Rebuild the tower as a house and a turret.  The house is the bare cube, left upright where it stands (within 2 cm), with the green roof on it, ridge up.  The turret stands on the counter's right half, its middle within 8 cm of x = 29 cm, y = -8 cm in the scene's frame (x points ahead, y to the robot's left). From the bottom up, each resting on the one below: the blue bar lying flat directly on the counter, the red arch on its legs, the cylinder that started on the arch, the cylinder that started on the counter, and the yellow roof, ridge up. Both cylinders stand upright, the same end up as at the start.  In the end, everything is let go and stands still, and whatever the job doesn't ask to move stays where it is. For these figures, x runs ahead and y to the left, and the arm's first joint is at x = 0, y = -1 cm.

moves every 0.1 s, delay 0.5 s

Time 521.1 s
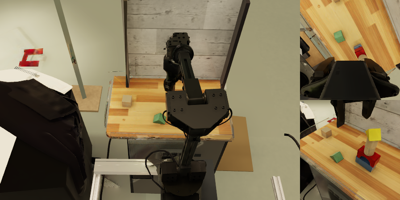C553 R520662388500600497445497416055

R494522495498491500500
R495518497498493500500
R496515497499495500500
R496510497499496500500
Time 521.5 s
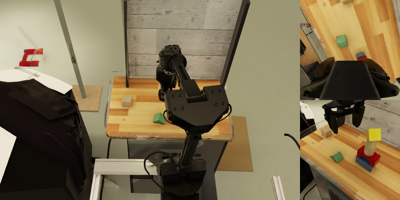C553 R516671387500600500459500409055

R496508497499496500500
R497507498500496501500
R497507498500497501500
R497508498499497500500
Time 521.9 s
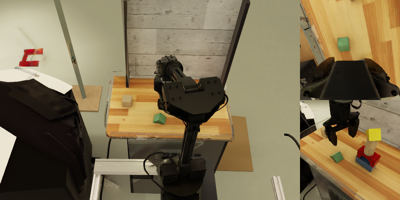C553 R515680387501600499469499405055

R497508497499497500500
R497507498
R498503498
R497501498
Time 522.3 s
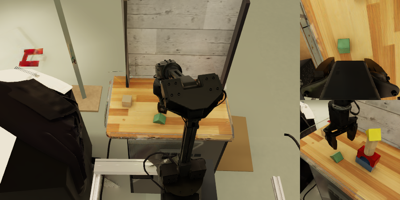C553 R515683386501600499473499404055

R497500498
R498500498
R497500499
R497500499
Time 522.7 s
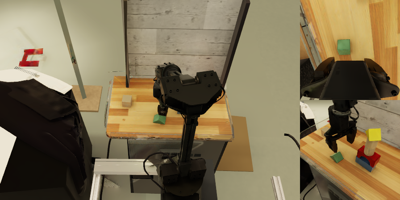C553 R515686386501600499475499403055

R498500499
hold
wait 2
R493509496
R486518493
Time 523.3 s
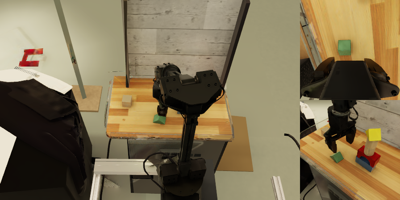C553 R514686386501600498476499403055

R488525492
R494527496
R499522497
R500517498
R500510498499500500460
R500505499499500501460
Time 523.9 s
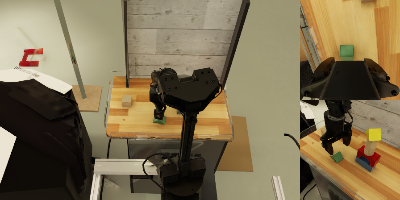C553 R511690385500600500477500403055

R500502499499500500460
R501501500500500500472
R500489502501500500472
R499478503501501500472
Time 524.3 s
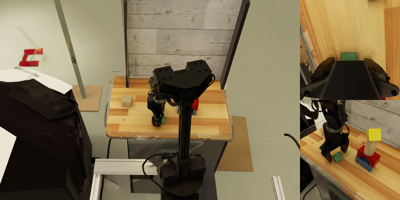C553 R510698384501600499477499403049

R494466506
R487457511
R489470510503499501490
R495486505
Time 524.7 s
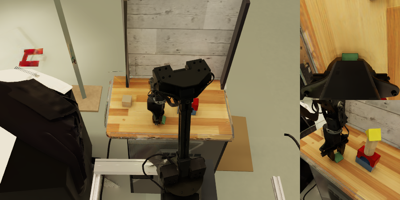C553 R510699384500600498477498403029

R500496501
R500496501
R501496501
R500497501
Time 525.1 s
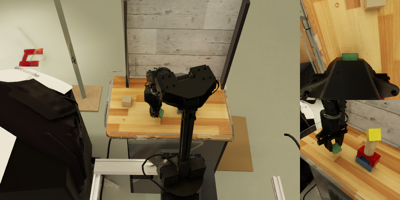C553 R507689385500600497476497403029

R500497501
R501498500
R500499500
hold
hold
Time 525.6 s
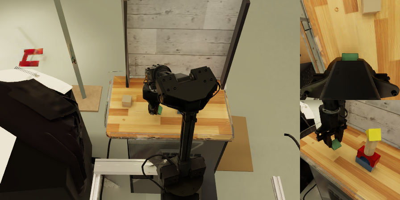C553 R507687386499600497476497403029

hold
R489499507499499499490
R476499514498499498490
R467499519499497499490
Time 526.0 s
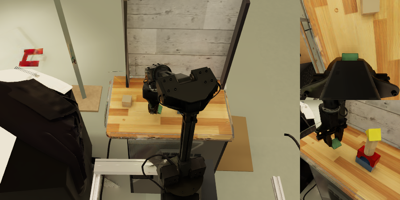C553 R507686386499600498476498403029

R466503516498496499490
R475503512
R476505512
R476506512499498499490
R479507510
R484512506
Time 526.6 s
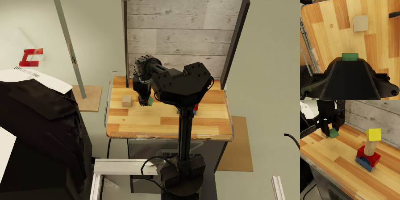C553 R498683392500600499478499402029

R488513506499499500490
R491514505
R494510504
R497510501
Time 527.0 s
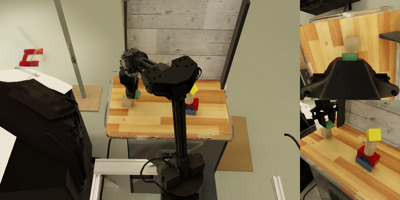C553 R488683398500600500480500402029

R499511499
R500512499
R499512499
R500514498
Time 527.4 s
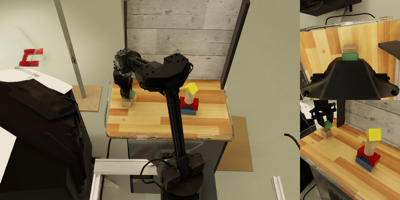C553 R484686400501600498482498402029

R500512497
R500509497
R499506498
R499506499
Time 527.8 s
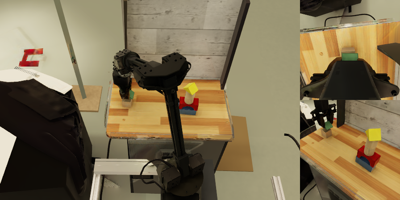C553 R484688401500600499482499402029

R500506499
R500504499
hold
hold
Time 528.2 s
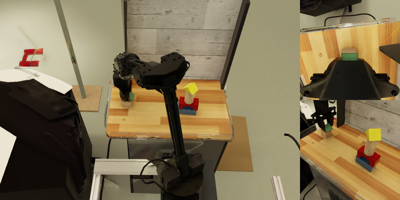C553 R484690401500600499482499402029

hold
R500500499499500500528
R500499500500500500528
R499484500500500500523
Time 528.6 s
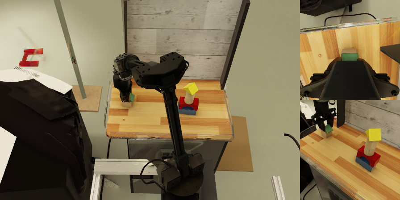C553 R484691401501600499482499402029

R498470501500500501505
R491474500
R484481503501500501500
R484490500
R486492500
R489493500
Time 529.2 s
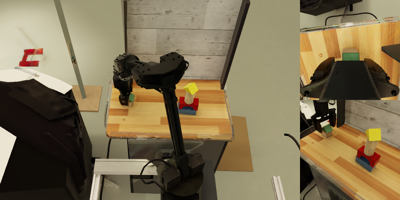C553 R484690400502600497482497402055

R492494499
R493495499
R493495499
R493495500
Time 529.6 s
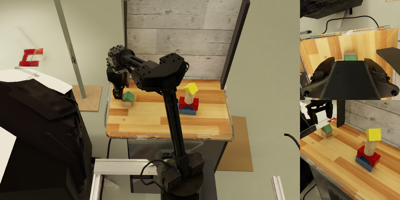C553 R479683401500600498482498402055

R494495500
R496496500
R499499499
hold
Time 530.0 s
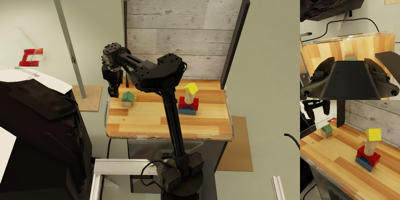C553 R476681401500600499482499402055

hold
hold
hold
hold
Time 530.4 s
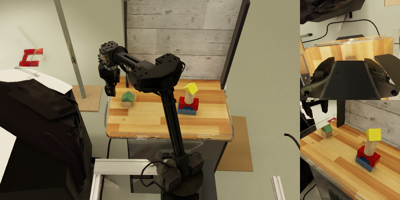C553 R474680401500600499482499402055

hold
hold
hold
hold
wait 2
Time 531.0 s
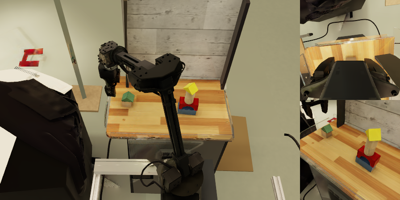C553 R474680401500600498482498402055

hold
hold
hold
hold
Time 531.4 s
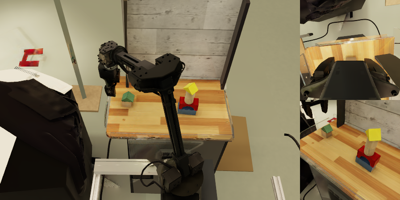C553 R474680401500600498482498402055

done
